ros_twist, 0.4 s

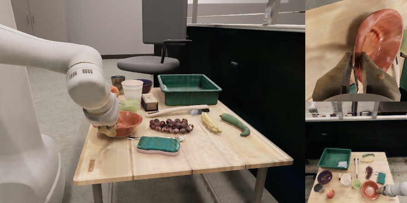R 366 -223 39, 21 57 -80, 28 75 60, 11. Camera 350 -874 361, 20 92 -33, 98 -22 0

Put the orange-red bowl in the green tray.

twist: {linear: {x: 0.002, y: -0.001, z: 0.104}, angular: {x: 0.00, y: 0.00, z: 0.00}}
gripper: {position: 0.000}
